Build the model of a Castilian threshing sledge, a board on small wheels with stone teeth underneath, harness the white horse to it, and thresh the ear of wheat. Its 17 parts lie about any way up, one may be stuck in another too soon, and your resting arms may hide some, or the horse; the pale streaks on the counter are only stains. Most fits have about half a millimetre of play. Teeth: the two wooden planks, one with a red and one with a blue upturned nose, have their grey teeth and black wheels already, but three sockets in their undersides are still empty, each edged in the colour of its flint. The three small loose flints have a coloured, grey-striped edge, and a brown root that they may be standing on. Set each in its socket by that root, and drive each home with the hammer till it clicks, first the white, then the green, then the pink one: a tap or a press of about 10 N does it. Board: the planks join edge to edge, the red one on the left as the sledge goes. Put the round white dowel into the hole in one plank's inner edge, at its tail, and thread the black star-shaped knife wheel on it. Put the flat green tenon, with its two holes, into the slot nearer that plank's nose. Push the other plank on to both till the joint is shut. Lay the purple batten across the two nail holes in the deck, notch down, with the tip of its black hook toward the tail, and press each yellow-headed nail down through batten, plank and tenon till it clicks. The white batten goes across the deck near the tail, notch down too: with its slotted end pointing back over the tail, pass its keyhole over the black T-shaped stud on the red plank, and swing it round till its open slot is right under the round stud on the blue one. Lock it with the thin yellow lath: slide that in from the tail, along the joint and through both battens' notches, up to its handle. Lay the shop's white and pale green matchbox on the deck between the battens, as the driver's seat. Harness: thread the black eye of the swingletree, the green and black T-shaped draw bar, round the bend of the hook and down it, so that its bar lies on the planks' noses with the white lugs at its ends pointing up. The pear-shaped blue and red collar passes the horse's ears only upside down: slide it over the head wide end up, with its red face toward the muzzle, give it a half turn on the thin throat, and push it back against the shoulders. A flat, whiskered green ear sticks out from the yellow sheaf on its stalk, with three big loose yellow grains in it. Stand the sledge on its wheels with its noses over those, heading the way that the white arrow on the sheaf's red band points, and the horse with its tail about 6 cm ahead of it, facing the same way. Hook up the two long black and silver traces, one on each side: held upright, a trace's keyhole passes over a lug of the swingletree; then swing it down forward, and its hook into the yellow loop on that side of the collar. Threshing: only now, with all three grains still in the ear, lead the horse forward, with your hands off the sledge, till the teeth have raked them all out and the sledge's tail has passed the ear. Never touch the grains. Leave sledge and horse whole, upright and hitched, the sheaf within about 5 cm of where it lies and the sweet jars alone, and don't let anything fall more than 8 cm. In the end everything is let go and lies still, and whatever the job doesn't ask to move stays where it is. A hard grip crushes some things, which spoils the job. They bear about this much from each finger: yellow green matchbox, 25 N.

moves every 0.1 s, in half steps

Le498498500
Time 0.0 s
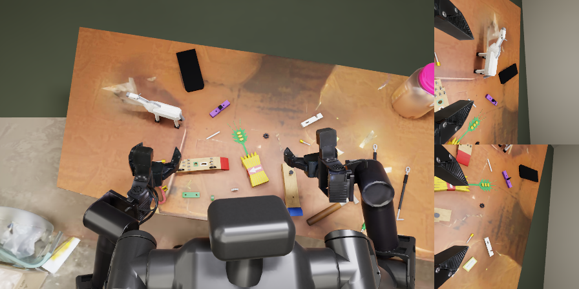C571 R570772344486574565598502518103e615754247 L458771346511555583599500487103e429759222

L498502498e488494498
L493506495498502502500e476486496
L487512490495504503500e464480494
L483510489495504505500e452472495
L480512485493504505500e442464495
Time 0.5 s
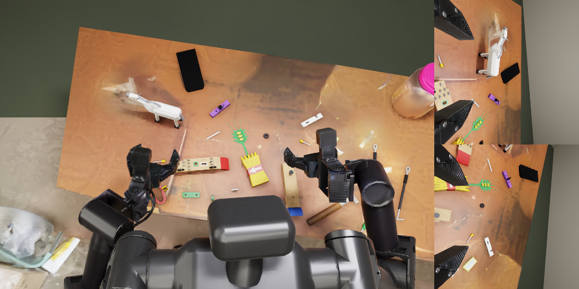C571 R570772344486574565598502518103e615754247 L457771344513557581599501484103e421754221

L476512484491504505500e436454496
L474512484489504504500e429446501
L474508486489504504500e426438505
L472506486489502504500e424428508
L474504486487502504500e425420517
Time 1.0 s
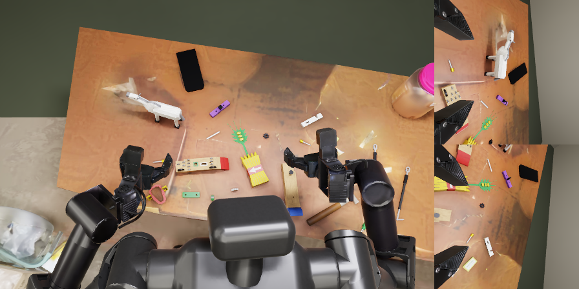C571 R570772344486574565598502518103e615754247 L452772340514564576598500481103e403739223

L476502486483502503500e427416529
L479498491483500503500e431410540
L482494497483500503500e436406549
L490494496480500501500e444406558
L496492501480496501500e453406570
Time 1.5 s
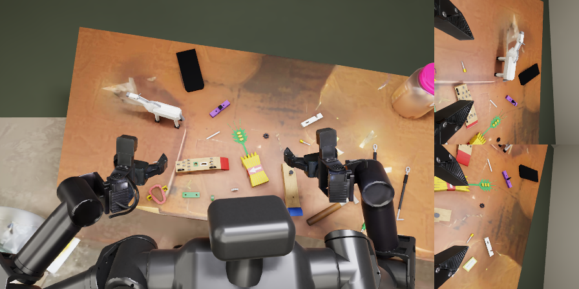C571 R570772344486574565598502518103e615754247 L449770339514575565598496483103e388717234

L506492503479496503500e463408579
L516494500475496502500e474414589
L524496502475496502500e485420597
L532496501475496502500e496426601
L541502494471496504500e508436603
